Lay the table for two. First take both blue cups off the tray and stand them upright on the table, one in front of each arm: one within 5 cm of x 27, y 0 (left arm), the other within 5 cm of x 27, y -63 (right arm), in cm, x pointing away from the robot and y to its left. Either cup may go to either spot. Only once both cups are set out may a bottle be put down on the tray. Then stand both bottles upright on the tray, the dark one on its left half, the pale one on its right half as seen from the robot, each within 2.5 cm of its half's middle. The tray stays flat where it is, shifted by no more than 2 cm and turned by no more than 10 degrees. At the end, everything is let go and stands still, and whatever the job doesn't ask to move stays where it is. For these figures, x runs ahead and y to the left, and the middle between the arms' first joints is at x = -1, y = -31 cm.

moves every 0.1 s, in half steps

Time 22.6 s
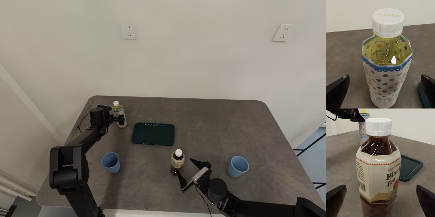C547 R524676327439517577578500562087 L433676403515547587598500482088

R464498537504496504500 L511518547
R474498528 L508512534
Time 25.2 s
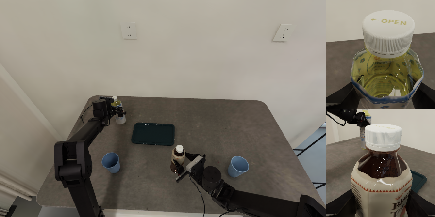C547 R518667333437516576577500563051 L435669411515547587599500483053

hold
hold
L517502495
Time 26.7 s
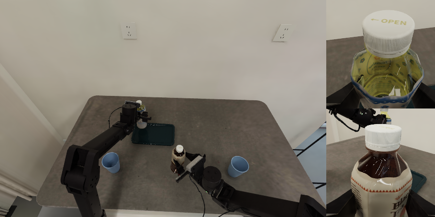C547 R518667334437516576577500563051 L472668401519547586597501478053

L543504484500498500490
L544502483
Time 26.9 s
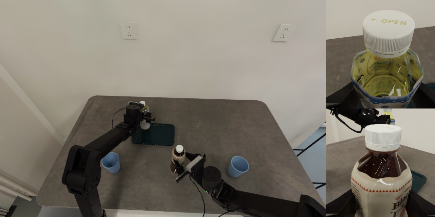C547 R518667334437516576577500563051 L476668400519547586598501478053

L560504479
L550504483
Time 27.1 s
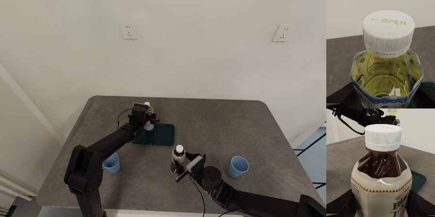C547 R518667334437516576577500563051 L484668397520547586597501477053

L547504486
L546504487500494503490
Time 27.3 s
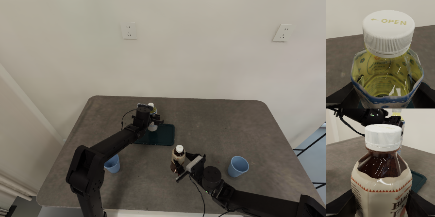C547 R518667334437516576577500563051 L488668396520546586597501477053

L558506483
L543508487
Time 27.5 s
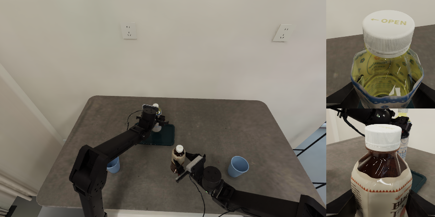C547 R518667334437516576577500563051 L495668394522546586597501475053

L537514490
L529518492499492501490
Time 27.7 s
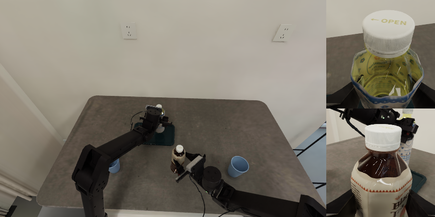C547 R518667334437516576577500563051 L499668393521546586597501476053

L530518491500494503490
L526524492
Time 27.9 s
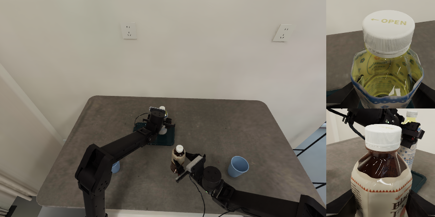C547 R518667334437516576577500563051 L503670391522547585597501475053

L510524499501494501490
L500526503501492501490
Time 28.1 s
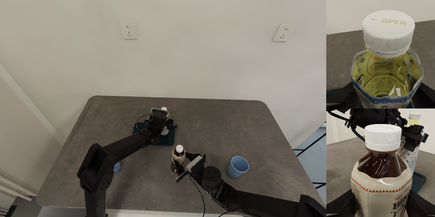C547 R518667334437516576577500563051 L505671391522546586597501475053

L496524501500492503490
L494526500500494503490
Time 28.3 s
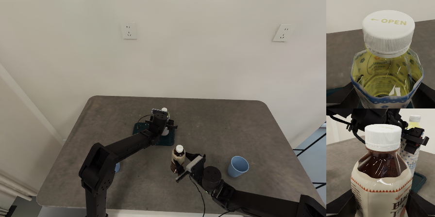C547 R518667334437516576577500563051 L505672391522546586597501475053

L493524501500494503490
L491526503500494503490
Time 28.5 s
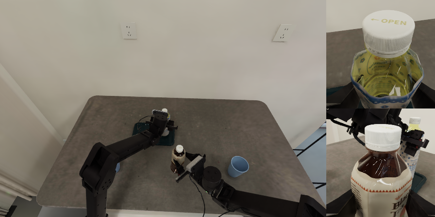C547 R518667334437516576577500563051 L506674391522546586597501475053

L490524501500494503490
L492524500500494503490
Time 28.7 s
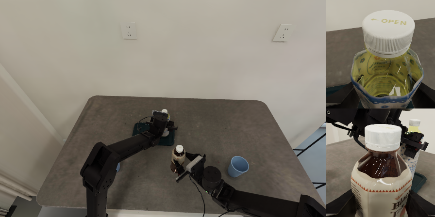C547 R518667334437516576577500563051 L506675391522546586597501475053

L492524500
L490520501500494503537
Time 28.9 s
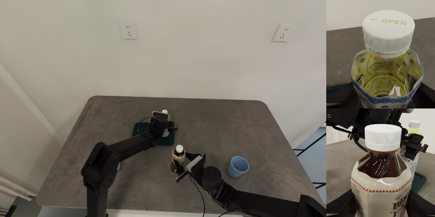C547 R518667334437516576577500563051 L506676391522546586597501475055

L490514501499494501537
L490512501497496503530
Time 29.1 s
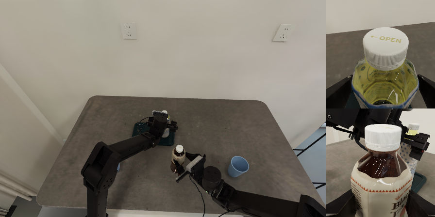C547 R518667334437516576577500563051 L506674392522543588597499476083

L487524495493496507510
L485536492491496508500
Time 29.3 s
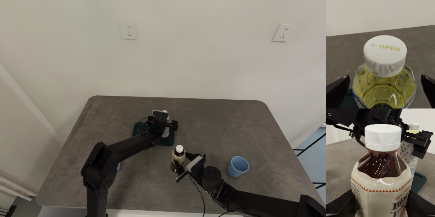C547 R518667334437516576577500563051 L506673392522542588597499476088

L485538492490496510500
L487532493491498508500
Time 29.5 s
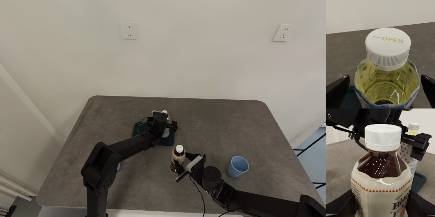C547 R518667334437516576577500563051 L505675392521544587597500477088

L490524495494498505500
L494514497
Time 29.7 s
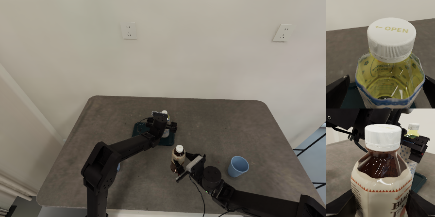C547 R518667334437516576577500563051 L505677391520545587597501477088

L499508499
hold
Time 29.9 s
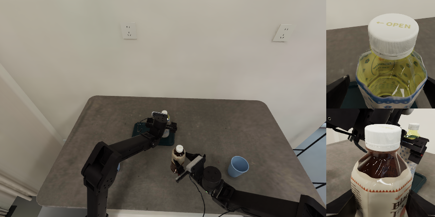C547 R518667334437516576577500563051 L504677391519546587597502478088

hold
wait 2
L498492486
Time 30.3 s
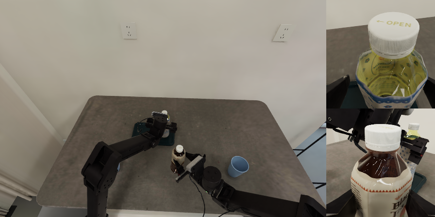C547 R518667334437516576577500563051 L504677391519546587597502478088

L494484473
L483470456
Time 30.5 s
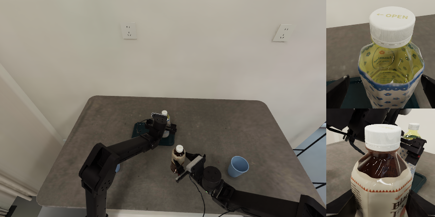C547 R518667334437516576577500563051 L503676388519547586597503477088

L475460444
L479470457
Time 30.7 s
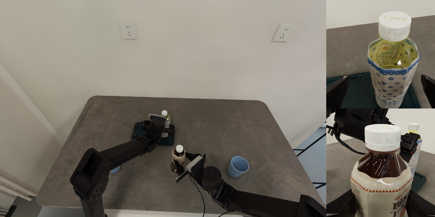C547 R518667334437516576577500563051 L501673383519546587597502477088

L473476457
L460484449
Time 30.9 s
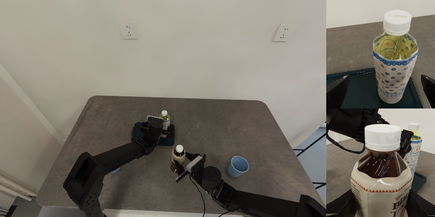C547 R518667334437516576577500563051 L498672378519546587597503477088

L453476445
L451476448
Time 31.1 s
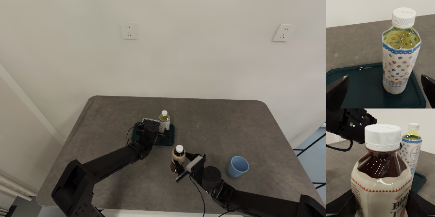C547 R518667334437516576577500563051 L493669373518546587598502478088

L449480446
L449482446
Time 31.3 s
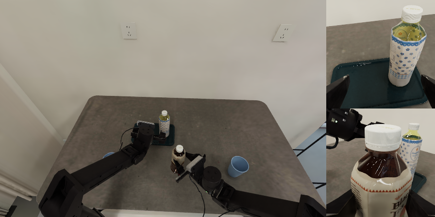C547 R518667334437516576577500563051 L488668368518546587598502479088

R493500507501502499490 L451480445
R487500515 L451480445
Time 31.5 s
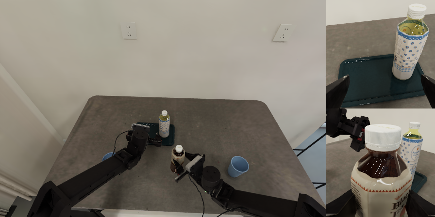C547 R517668334438517576577500563051 L483666363518546587598502479088

R482496522501504501490 L451482445
R474490536503510503490 L449484446
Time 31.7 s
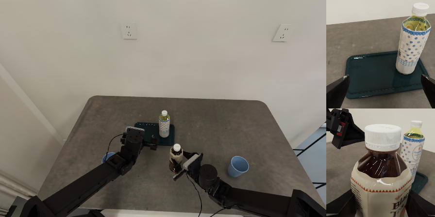C547 R515668336439518577578499562051 L478664358518545587598501479088

R465490547503512503490 L448484445
R462490550503512503490 L449484443
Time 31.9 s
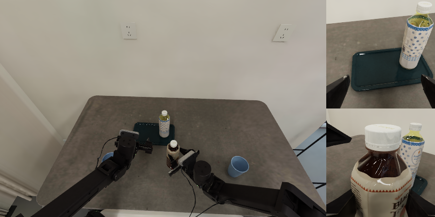C547 R512668340441518579580499560051 L474663354518545587598501479088

R460492554501514501490 L451484445
R457494560501516501490 L452486446
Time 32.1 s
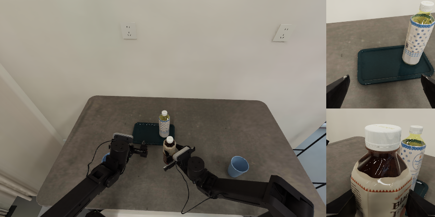C547 R507667347445517582583499556051 L468660347518545587598501479088

R456496561501516501490 L453486448
R472500537500510500490 L473494465
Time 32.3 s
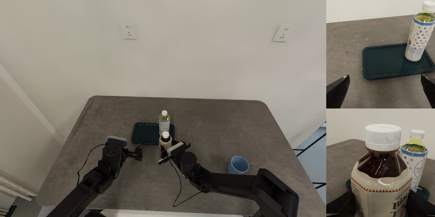C547 R503667352448516584585499553051 L464659343518545588598501479088

R474502536499510499490 L478496471
R463502548499512499490 L475494468
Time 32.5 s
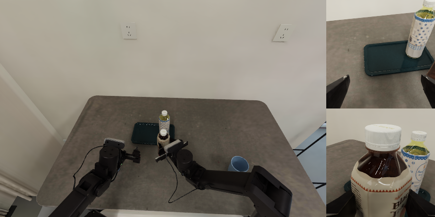C547 R500666356451516585587499550051 L462659341518545587598501479088

R454502560500514500490 L471488464
R474504536500510500490 L482494475
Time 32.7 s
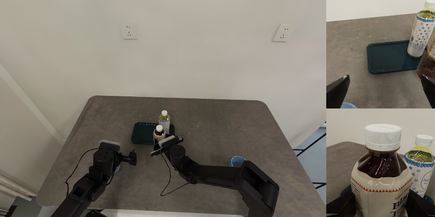C547 R496666361454516587588499547051 L459658338518545587598501479088

R474504536499510499490 L489498483
R466504549499514499490 L492496486
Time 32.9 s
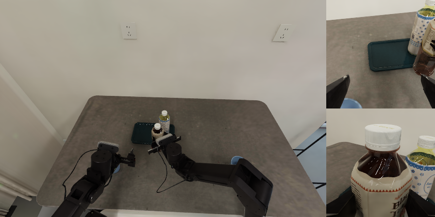C547 R493667365456516589590499544051 L458658337518546587598501479088

R454502560499516499490 L491492484
R474504536499510499490 L493494490
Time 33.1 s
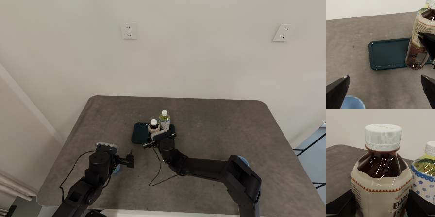C547 R489666370460516590591499541051 L457658336518546587598501479088

R474508536499510499490 L497494494
R466506549499514499490 L502494496
